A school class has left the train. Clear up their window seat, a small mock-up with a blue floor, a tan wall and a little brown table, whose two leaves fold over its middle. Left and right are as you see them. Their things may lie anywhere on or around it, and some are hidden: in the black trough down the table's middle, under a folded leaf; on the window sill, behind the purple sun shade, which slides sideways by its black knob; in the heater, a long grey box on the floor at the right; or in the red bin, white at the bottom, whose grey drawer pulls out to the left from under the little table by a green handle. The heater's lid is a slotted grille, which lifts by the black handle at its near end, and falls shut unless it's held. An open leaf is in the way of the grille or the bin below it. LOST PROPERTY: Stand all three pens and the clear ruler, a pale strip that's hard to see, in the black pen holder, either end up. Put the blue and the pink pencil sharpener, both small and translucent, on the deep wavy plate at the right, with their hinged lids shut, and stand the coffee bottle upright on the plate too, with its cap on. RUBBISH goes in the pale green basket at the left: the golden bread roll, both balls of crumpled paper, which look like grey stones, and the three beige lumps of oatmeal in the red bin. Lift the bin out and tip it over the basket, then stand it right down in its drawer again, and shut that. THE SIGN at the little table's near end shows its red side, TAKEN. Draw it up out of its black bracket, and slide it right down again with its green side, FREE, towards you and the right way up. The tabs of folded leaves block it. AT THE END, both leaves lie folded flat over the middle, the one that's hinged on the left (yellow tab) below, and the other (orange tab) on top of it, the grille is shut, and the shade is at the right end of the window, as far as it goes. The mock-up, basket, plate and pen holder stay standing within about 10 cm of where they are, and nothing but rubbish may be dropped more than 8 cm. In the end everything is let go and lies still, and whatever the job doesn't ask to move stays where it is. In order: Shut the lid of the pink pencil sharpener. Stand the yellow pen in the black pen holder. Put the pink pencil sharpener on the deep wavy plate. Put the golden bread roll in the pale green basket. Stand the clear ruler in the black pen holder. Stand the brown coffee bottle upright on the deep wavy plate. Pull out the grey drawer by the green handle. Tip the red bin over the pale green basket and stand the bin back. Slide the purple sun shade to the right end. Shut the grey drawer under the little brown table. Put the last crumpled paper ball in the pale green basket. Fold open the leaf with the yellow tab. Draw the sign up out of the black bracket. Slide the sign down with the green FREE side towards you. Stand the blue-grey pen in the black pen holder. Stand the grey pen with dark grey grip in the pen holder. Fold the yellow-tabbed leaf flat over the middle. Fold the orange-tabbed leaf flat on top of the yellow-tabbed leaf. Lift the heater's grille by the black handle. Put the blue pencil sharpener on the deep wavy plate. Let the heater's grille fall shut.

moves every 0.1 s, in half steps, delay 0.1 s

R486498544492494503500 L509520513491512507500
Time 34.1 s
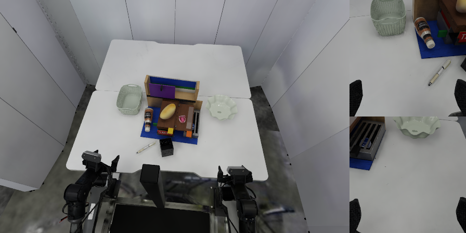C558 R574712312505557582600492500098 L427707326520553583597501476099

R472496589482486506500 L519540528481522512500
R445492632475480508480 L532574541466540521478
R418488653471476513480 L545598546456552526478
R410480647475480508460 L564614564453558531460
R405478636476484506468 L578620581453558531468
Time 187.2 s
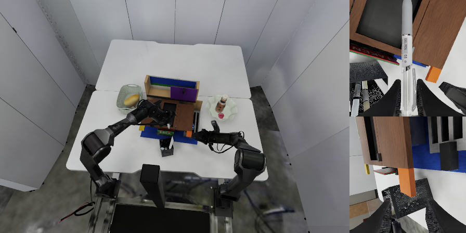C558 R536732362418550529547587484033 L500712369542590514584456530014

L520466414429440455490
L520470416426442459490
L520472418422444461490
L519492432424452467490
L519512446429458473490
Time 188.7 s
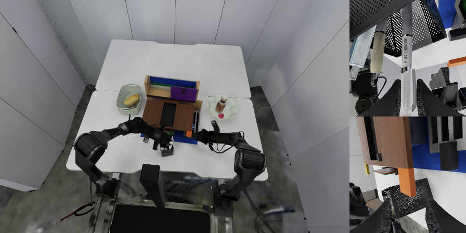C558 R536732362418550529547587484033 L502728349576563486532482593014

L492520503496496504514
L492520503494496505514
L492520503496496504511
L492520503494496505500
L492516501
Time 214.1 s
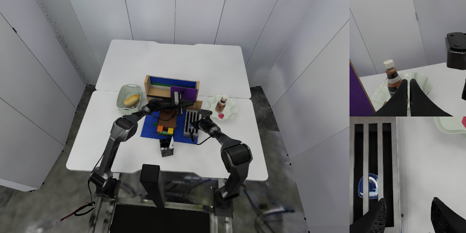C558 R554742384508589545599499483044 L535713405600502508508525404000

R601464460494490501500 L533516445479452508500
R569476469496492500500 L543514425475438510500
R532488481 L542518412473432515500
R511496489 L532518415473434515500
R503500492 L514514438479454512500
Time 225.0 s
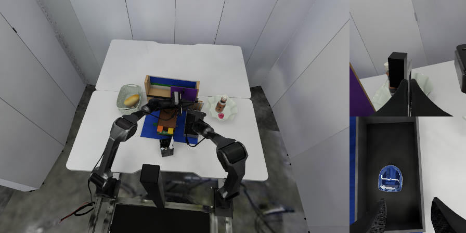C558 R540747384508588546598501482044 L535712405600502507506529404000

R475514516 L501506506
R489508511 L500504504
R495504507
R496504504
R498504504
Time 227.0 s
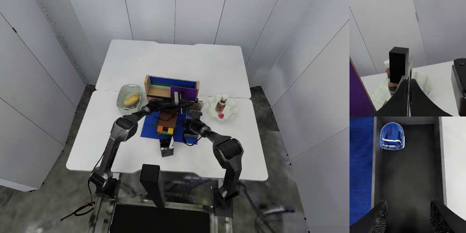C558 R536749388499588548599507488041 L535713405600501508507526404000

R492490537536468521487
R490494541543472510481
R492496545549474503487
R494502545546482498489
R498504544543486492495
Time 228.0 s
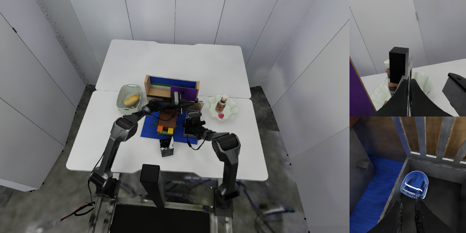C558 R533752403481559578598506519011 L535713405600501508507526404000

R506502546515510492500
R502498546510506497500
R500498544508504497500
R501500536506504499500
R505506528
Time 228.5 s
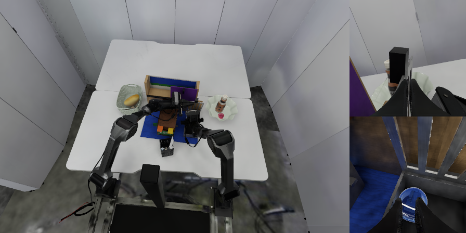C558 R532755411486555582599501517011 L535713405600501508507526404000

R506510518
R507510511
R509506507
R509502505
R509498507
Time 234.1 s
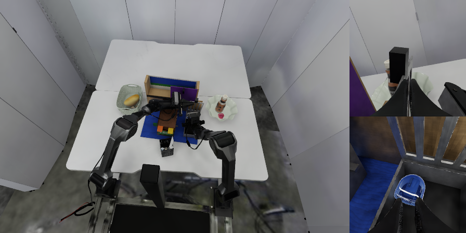C558 R533755407485558580598502517010 L535713405600501508507526404000

R500500542506504499500
R503502534506504499500
R505506526
R506508516
R507508511
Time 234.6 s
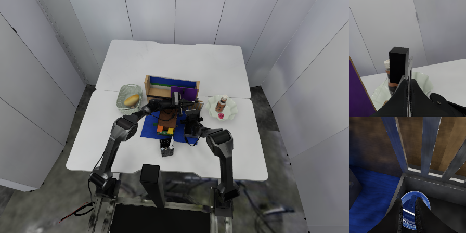C558 R532757413486556582599501517010 L535713405600501508507526404000

R509504509
R511504507
R511504505
R510504503
R512504501
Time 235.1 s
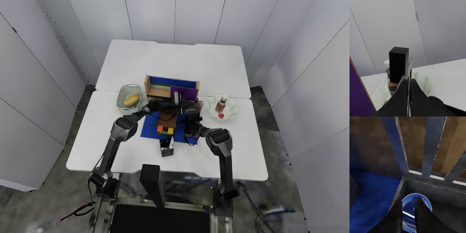C558 R531757414486555582599501517010 L535713405600501508507526404000

R512504501
R512504501
R510504501
R510504501
R508504499
R504504498
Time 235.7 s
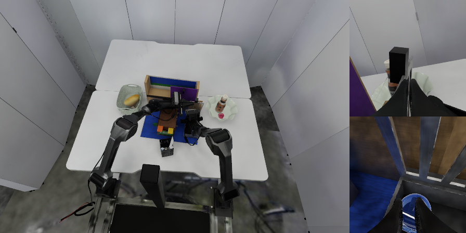C558 R532757415486554583599500516010 L535713405600501508507526404000

R502504498
R502504498
R502502498
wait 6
R499504494
R501504492
R502504482496500500500
R503506474
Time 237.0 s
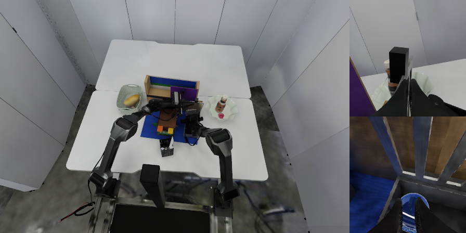C558 R533757414487554583599500515010 L535713405600501508507526404000

R503506468494498501500
R501506466494498501500
R501504466
R497502466496498500500
R495496468
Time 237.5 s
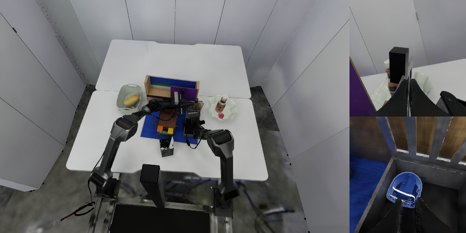C558 R536760407489558581599499515010 L535713405600501508507526404000

R492480479502498502500
R492472481504498504500
R494472480504500504500
R494474482504500504500
R497474486506500503500
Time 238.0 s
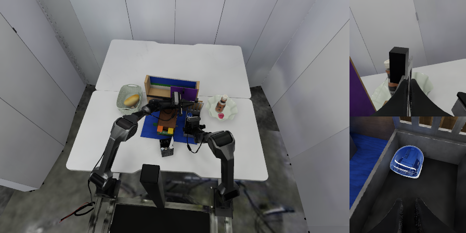C558 R536762400488562578599498516010 L535713405600501508507526404000

R497474492506500503500
R500476498507502505500
R500478504506502503500
R501478506506502503500
R501478508506502503500
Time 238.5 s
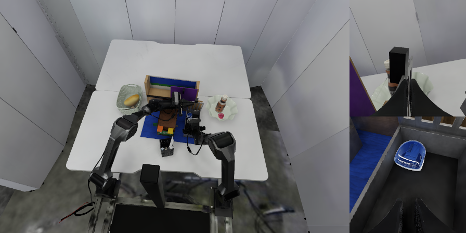C558 R535761397488562577599499517009 L535713405600501508507526404000

R501480508506502503500
R501480508506502503500
R501480508506500503500
R501484508
R499490506
R496496504
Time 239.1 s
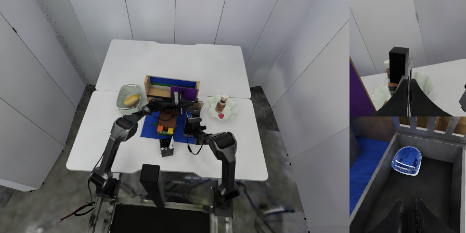C558 R536759398488560579599500515009 L535713405600501508507526404000

R494498501
R494500501
R494500501
R496500500
R496500500
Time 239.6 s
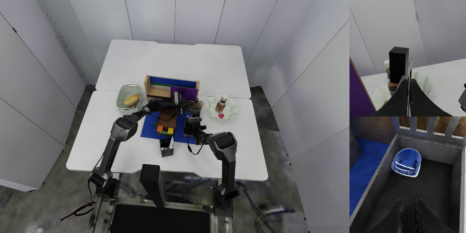C558 R536759398487560579599500516009 L535713405600501508507526404000

hold
R499502506498506500490
R499504512494514499490
R500508520490522499500
R500516522484528500500
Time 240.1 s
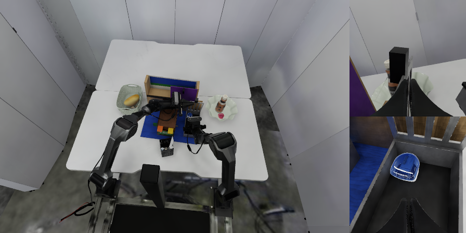C558 R536758400491559580599500511000 L535713405600501508507526404000

R500522522480528500500
R500524520480528502500
R500522518484518502500
R500520518488510501500
R498516516492502501500
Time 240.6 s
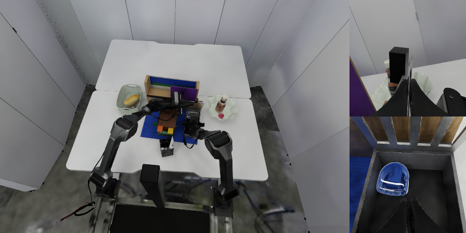C558 R538759406505565576600500493000 L535713405600501508507526404000

R497512514
R501512510
R507512507
R509512505
R509510505
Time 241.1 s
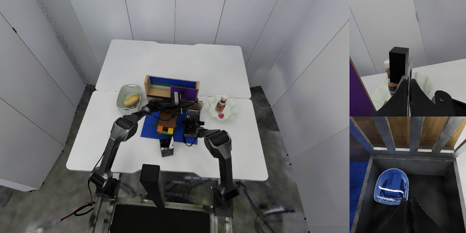C558 R538760408506566575600500492000 L535713405600501508507526404000

R507508505
R507508507
R507508505
R505508506
R502508504
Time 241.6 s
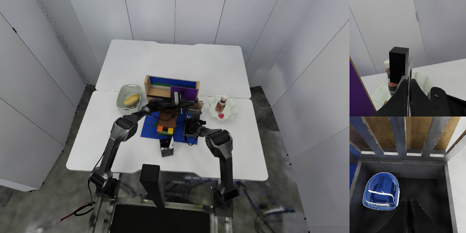C558 R541760409506567574600500492000 L535713405600501508507526404000

R500508504
R496510502
R496510502
R493506495
R493502489
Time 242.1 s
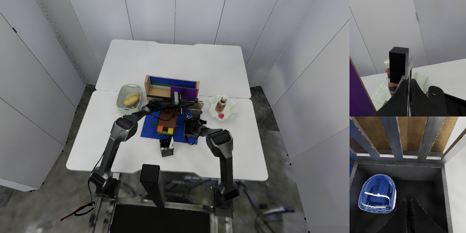C558 R542760410506567574600499492000 L535713405600501508507526404000

R490496481498496502500
R490490475498492502500
R486486481500486502516
R481484490502478502516
R478488496504472502528
R478490496504468500518
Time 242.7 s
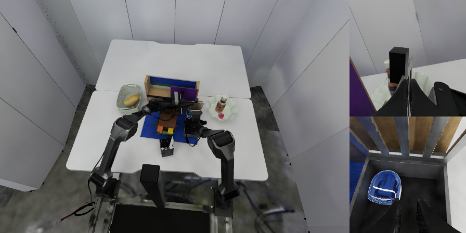C558 R540757408500565576600500500019 L535713405600501508507526404000

R482492498504470500520
R484492498502472500512
R490496497500478500506
R494498497498484500500
R497502494498492500500
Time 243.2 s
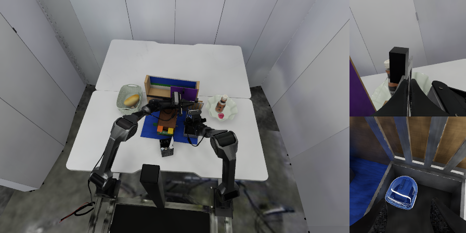C558 R536755408486562577598500518042 L535713405600501508507526404000

R501502494
R501502494
R504502496
R504502496
R504502496
R502504496
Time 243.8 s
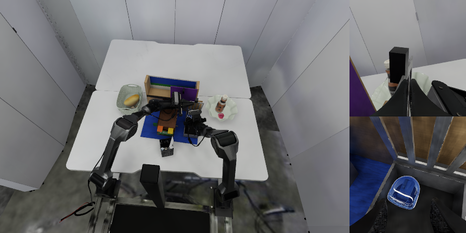C558 R536755408484562577598500521042 L535713405600501508507526404000

hold
hold
hold
hold
R500504498498506500460
R499508494496512500460
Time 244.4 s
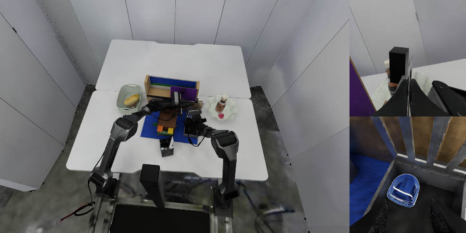C558 R536756408484563576598500520035 L535713405600501508507526404000

R499514490494522501472
R497520486492528501491
R496522484492532501500
R499524486494534499500
R500520500496526498500
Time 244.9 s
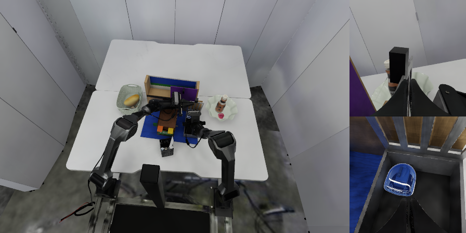C558 R537758405496566575600502504000 L535713405600501508507526404000

R501516510500518498500
R502512518502508498500
R502510522
R500506520
R502504520
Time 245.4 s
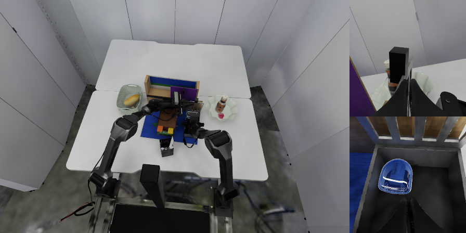C558 R537761406503567574600502495000 L535713405600501508507526404000

R502504518
R504504518
R508504515
R509506513
R509506511
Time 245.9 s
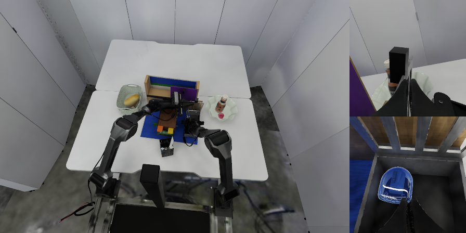C558 R537760408503566575600501495000 L535713405600501508507526404000

R509508509
R509508509
R511506511
R511506513
R509506513
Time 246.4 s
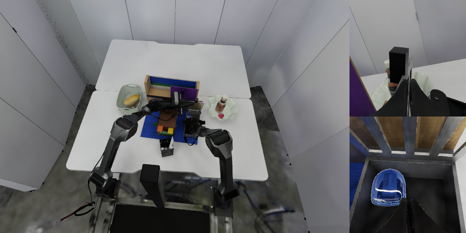C558 R539760410504567575600501494000 L535713405600501508507526404000

R503506510
R499506508
R499506506
R499506506
R496502500
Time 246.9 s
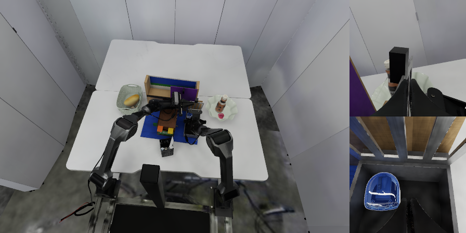C558 R541760410504567574600501494000 L535713405600501508507526404000

R495500494
R494494484
R494488478500496498500
R492482481502488498514
R487480487504482500512
R481482494506474499527
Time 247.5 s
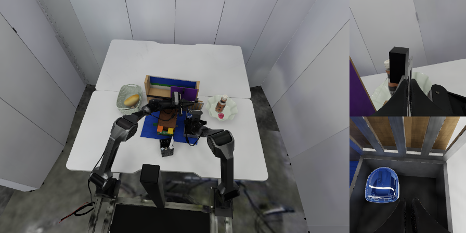C558 R541759408502567574600500497007 L535713405600501508507526404000

R480482498506470499519
R486484501506472499522
R488486501506474499514
R490490499506480501507
R492492499504486502500
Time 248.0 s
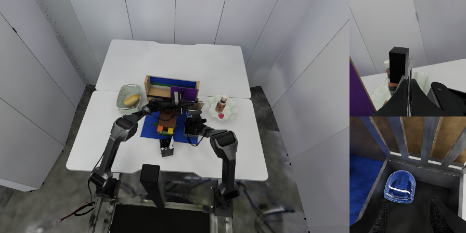C558 R537756408488564576599500516042 L535713405600501508507526404000

R496494498502492500500
R498492500
R500492500
R500494500
R500494500
